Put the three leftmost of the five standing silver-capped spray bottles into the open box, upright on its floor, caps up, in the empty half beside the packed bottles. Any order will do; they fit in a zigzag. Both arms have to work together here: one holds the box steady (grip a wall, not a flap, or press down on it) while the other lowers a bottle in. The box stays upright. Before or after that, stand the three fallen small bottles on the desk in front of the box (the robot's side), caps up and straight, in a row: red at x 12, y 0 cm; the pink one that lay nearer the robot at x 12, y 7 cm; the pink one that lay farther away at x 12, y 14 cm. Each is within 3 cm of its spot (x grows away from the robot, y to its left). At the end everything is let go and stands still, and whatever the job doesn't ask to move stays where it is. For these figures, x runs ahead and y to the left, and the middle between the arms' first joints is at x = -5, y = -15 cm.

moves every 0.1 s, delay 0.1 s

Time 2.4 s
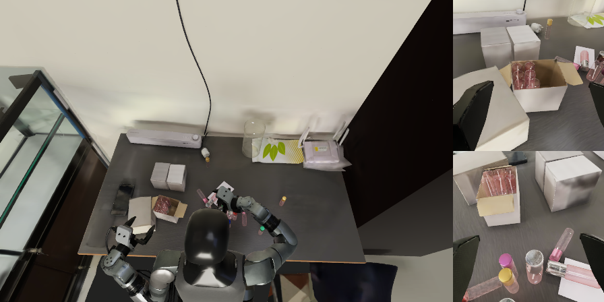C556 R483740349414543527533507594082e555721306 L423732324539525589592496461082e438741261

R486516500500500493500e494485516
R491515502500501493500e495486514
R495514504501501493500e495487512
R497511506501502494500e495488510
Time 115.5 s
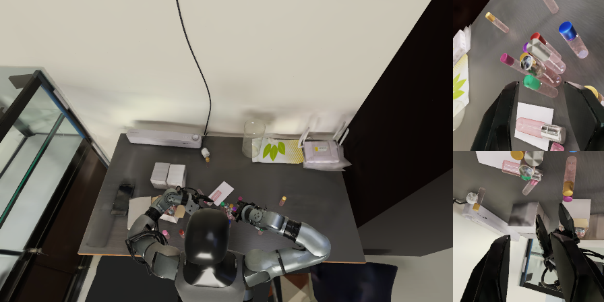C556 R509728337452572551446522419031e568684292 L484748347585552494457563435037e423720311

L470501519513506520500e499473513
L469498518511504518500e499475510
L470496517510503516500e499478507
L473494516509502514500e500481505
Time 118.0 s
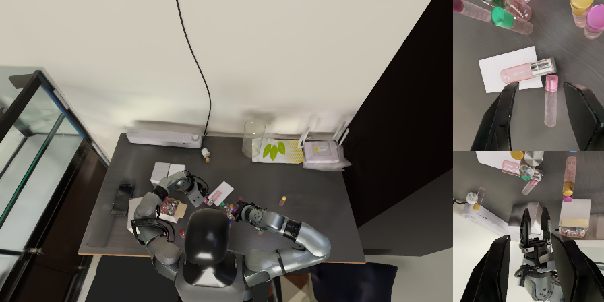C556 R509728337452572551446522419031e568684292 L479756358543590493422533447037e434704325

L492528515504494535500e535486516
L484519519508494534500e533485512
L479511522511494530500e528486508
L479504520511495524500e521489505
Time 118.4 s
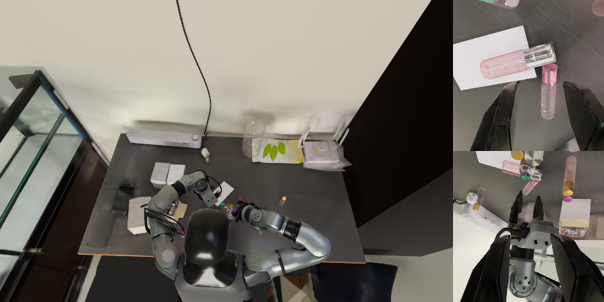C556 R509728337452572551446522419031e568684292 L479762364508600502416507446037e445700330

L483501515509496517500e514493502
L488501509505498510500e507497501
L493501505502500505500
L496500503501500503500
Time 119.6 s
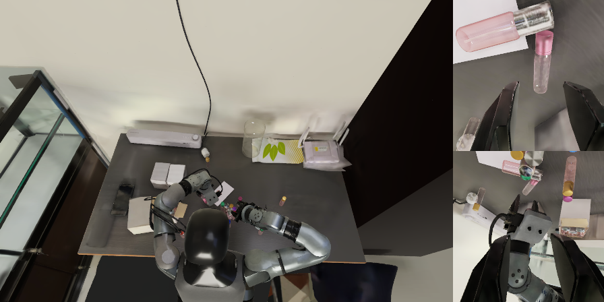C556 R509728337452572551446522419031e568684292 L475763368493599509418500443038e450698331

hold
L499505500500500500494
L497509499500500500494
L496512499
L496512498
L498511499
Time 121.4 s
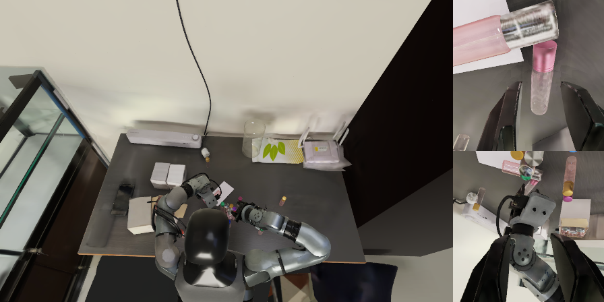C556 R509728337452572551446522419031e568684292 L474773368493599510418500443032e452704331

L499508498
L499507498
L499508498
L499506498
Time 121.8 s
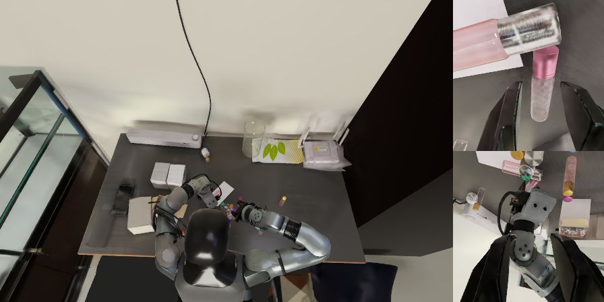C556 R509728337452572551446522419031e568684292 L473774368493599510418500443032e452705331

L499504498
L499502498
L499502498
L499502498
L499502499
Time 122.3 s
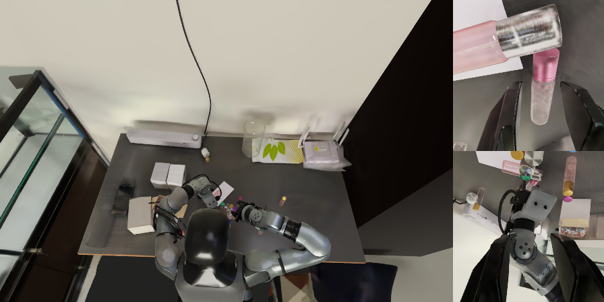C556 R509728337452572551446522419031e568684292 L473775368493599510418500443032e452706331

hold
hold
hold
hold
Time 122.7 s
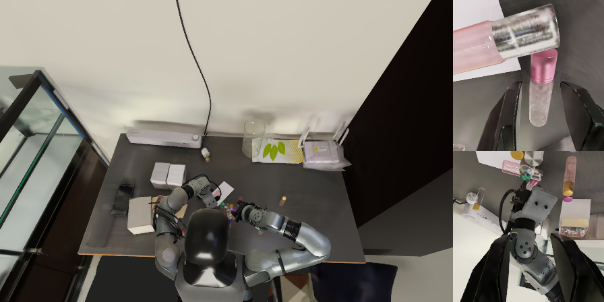C556 R509728337452572551446522419031e568684292 L473775368493599510418500443032e452706331

L501500499500500500477
L501500499500500500477
L501500499500500500487
L500500500500500500491
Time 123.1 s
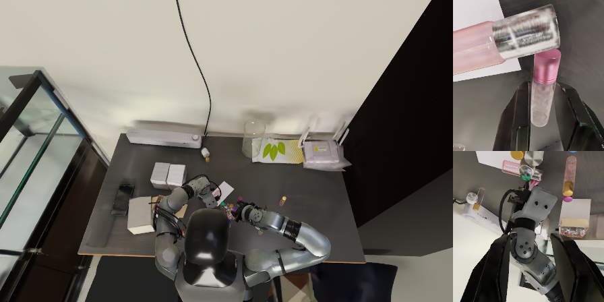C556 R509728337452572551446522419031e568684292 L473775368493599510418500443019e452706331

L500500500500500500491
L501500500500500500491
L499495501
L498489503
L497484505
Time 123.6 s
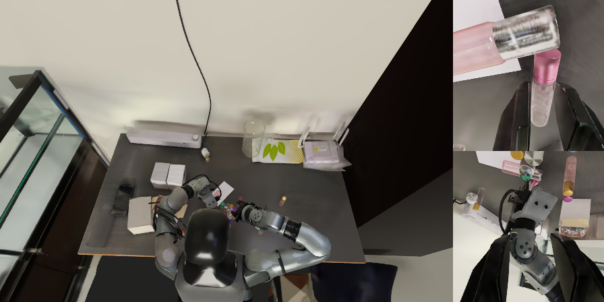C556 R509728337452572551446522419031e568684292 L473774368492599510418499443019e452705331

L498482504
L501482502
L503482500
L503482500
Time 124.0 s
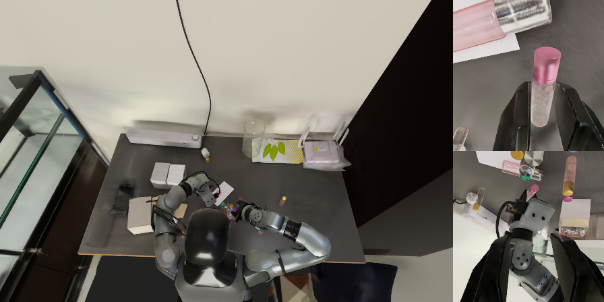C556 R509728337452572551446522419031e568684292 L472769369492599510417499444019e450702331

L502481500
L502481501
L503481501
L503482500
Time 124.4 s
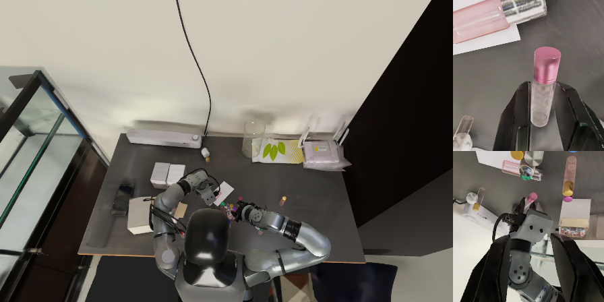C556 R509728337452572551446522419031e568684292 L472763369492599510417499444019e449698331

L503481500
L503481501
L503481501
L503483500
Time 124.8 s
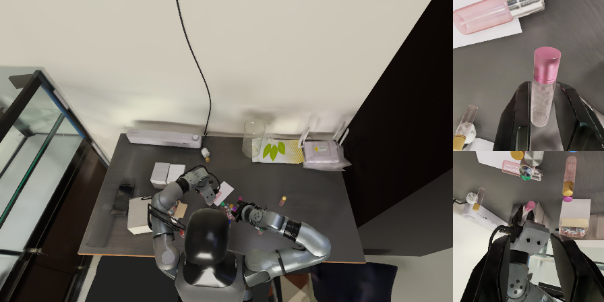C556 R509728337452572551446522419031e568684292 L472757369491599510418498443019e448695330

L503489500
L503494500
L503497501
L503496501
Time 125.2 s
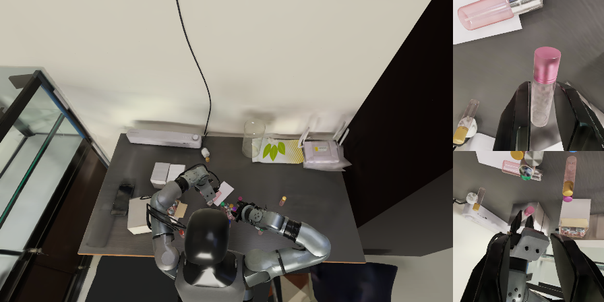C556 R509728337452572551446522419031e568684292 L472755369491599510418498443019e448693330

L503496501
L503497501
L502498501
L501498501
hold
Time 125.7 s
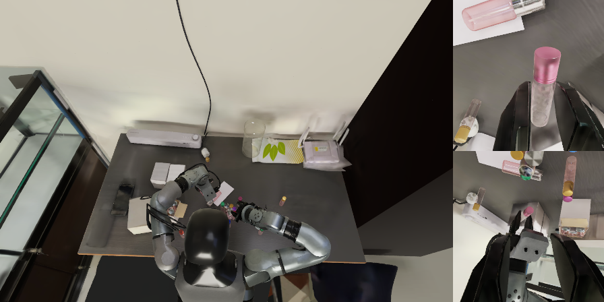C556 R509728337452572551446522419031e568684292 L472754369492599510418499443019e448693330

hold
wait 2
L501501498499501496490e496502499
L506502492496503488490e486505497
L513501484493505476490e474510494
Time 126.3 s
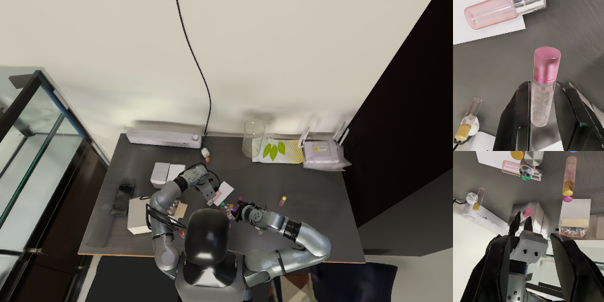C556 R509728337452572551446522419031e568684292 L472754369497600509418503443019e444694329

L519494477493509465490e464514488
L520479476498510458490e457513481
L517462478504511455490e455511475
L511450479509511458490e459508471
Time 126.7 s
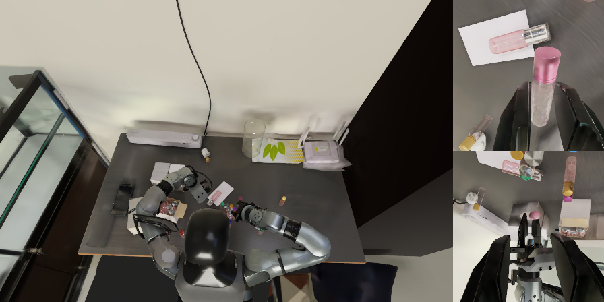C556 R509728337452572551446522419031e568684292 L473751363534594503422530445019e433697325

L506445480513511464490e467504471
L502449482514510472490e475501474
L503463486510508482490e485500483
L505480490505506490490e494500493
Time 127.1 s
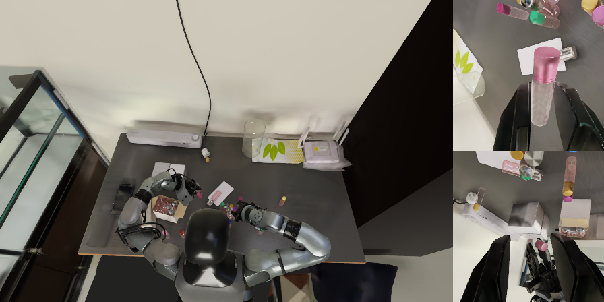C556 R509728337452572551446522419031e568684292 L472734357569572510437566459019e421699315

L506492494502503495490
L504498496
L503500497
L502501497
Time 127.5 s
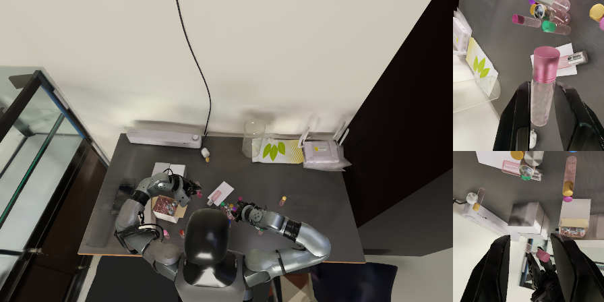C556 R509728337452572551446522419031e568684292 L473732357571569510438569462019e420698314

L502501497
L502501498
hold
hold
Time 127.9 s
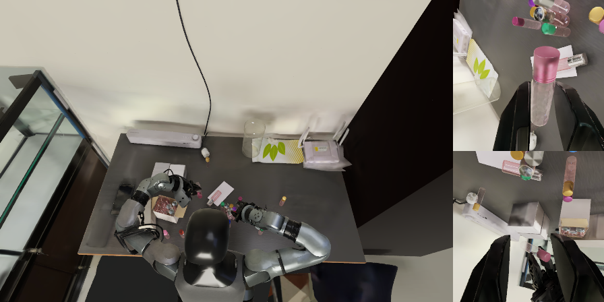C556 R509728337452572551446522419031e568684292 L473732356572569509439569462019e420699314

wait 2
L501501499e500501501
L502502498499501499490e500502500
L504503496497501497490e500504500
L505505493496501495490e499506499
L507505491495500492490e498508498
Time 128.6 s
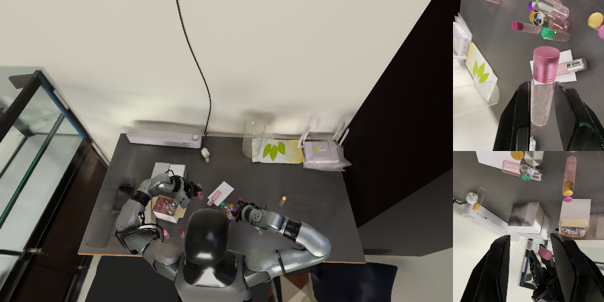C556 R509728337452572551446522419031e568684292 L475734354574567506440569460019e420700314

L509505489494500490490e497510497
L511504486493501488490e497512496
L512503485493500487490e497513495
L513502483492499485490e497514493
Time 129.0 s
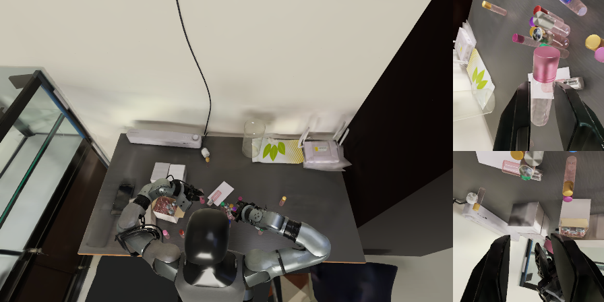C556 R509728337452572551446522419031e568684292 L477738350581558501449572453019e419705312

L513501483491498483490e496516492
L512500483490497482490e496517490
L511498483490496480490e496518489
L509496483489495480490e496517486
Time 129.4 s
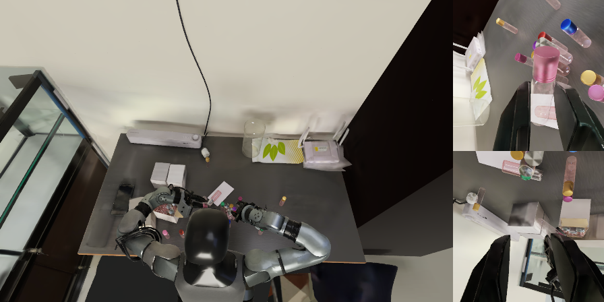C556 R509728337452572551446522419031e568684292 L481740344591541499467573440019e417711308

L506494484488493479490e496517484
L504492486488491478490e495516481
L501491488488489478490e495515479
L497490489488487478490e495514477
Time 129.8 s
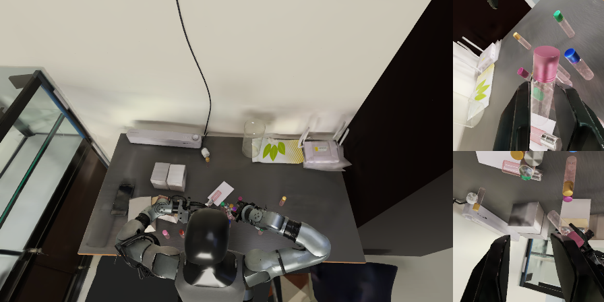C556 R509728337452572551446522419031e568684292 L482740338598518505492566425019e416717301

L493489491488486479490e495512474
L489489493488484479490e496510473
L486489496488482480490e496508472
L481491496487481481490e497505470
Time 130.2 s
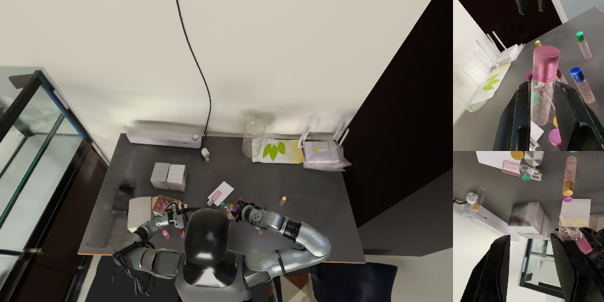C556 R509728337452572551446522419031e568684292 L478739336597498525523550417019e414721292

L478492497487479482490e497503469
L474493498488478483490e498500469
L471495497489478485490e498497469
L467497496489477487490e499494469
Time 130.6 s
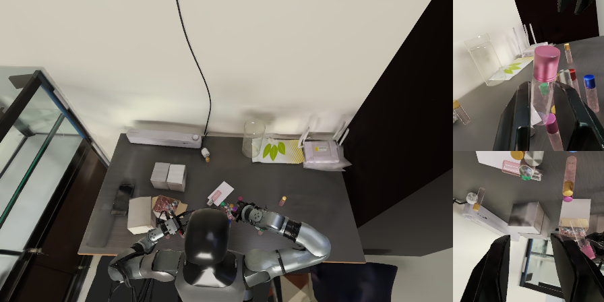C556 R509728337452572551446522419031e568684292 L468739335584487553554529421019e413721280

L465498495489477489490e499490469
L464498494489477490490e500488471
L463499492490477491490e501486473
L462499490490477493490e502484474
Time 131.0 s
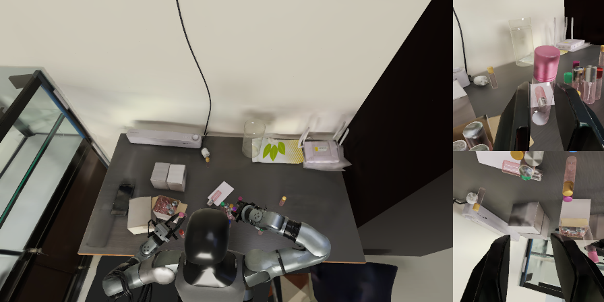C556 R509728337452572551446522419031e568684292 L454740333563489577578511438019e413717270

L463500488490478495490e502482476
L464499487491479496490e503480478
L466499487492480497490e503481481
L467499485492481498490e503480483
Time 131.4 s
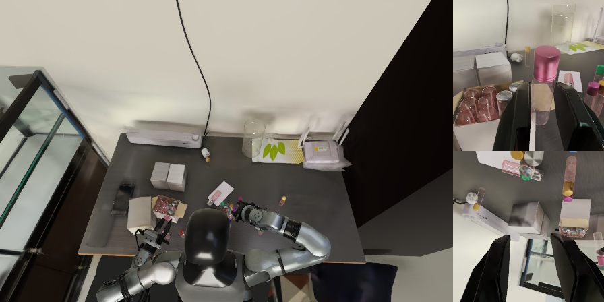C556 R509728337452572551446522419031e568684292 L440741329539498592592502461019e414711262

L470499485492483499490e503480486
L472498484493484499490e504480488
L475498485494486499490e504482490
L478498485494487500490e504483491
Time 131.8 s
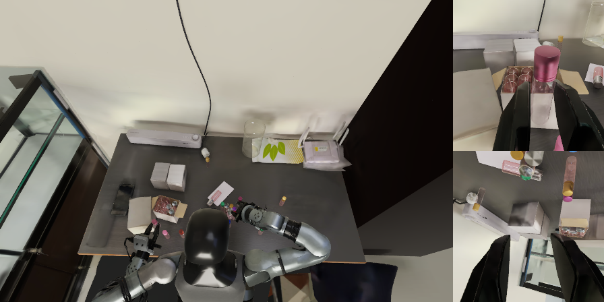C556 R509728337452572551446522419031e568684292 L429741325519506598598501481019e415705257

L481498487494489500490e504484493
L485498488495491500490e503486494
L489499490496493500490e503489496
L492500490497495500490e502491497
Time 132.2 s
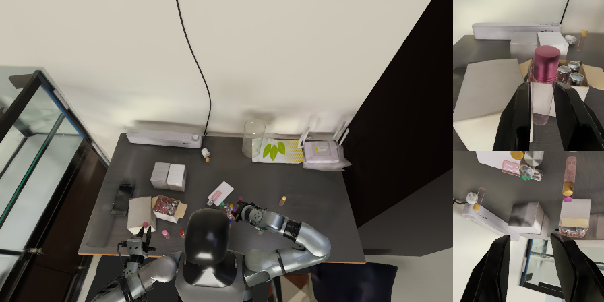C556 R509728337452572551446522419031e568684292 L422740322507511599600502493019e416700255

L496500492497497499490e502493498
L499501494498498499490e501495498
L502502495
L503503495
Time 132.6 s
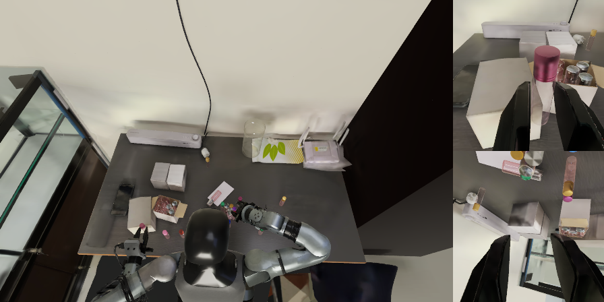C556 R509728337452572551446522419031e568684292 L420739321502512599600502497019e416699255

L504503495497501499490
L505503495497501499490
L504503496
L503502498
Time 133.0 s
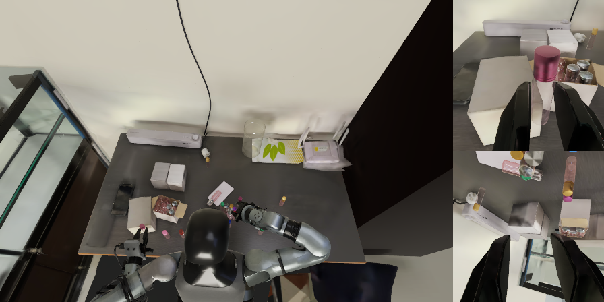C556 R509728337452572551446522419031e568684292 L421740320503513599600502497019e416698255

L501502498
hold
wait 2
L500506500
L499512501
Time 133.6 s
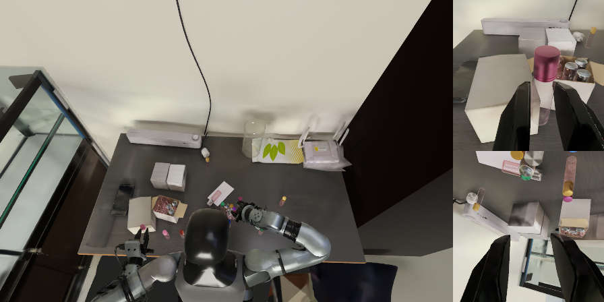C556 R509728337452572551446522419031e568684292 L421740320503513599600501497019e416700254

L499517501
L498520500
L499521499
L499521499
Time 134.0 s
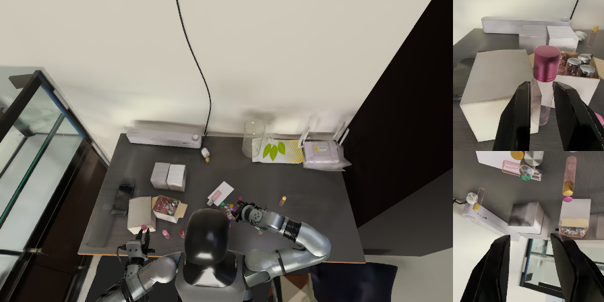C556 R509728337452572551446522419031e568684292 L421745321503512599600501497019e417704254

L499516499
L499515499
L499516500
L498518501
